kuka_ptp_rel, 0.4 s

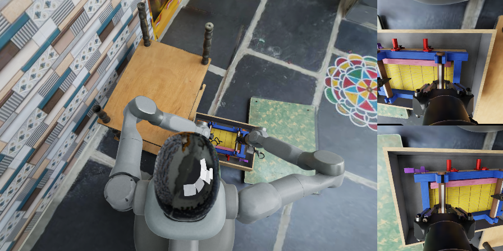R joints 18 26 -92 99 -51 16 -27, 408 -292 171, 22 17 -96, 14 97 20, 18. L joints 161 84 -83 -86 29 6 42, 423 -109 172, 26 -22 -94, 13 97 -19, 19. Camera -41 0 1533, 36 2 -93, 9 -100 2

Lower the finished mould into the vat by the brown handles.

R: PTP_REL {A1 -1.03, A2 0.94, A3 -0.21, A4 -1.17, A5 -0.26, A6 -0.80, A7 0.84}
R: GRIP(0.0)
L: PTP_REL {A1 1.05, A2 0.38, A3 0.47, A4 1.24, A5 0.46, A6 0.03, A7 -0.68}
L: GRIP(0.0)
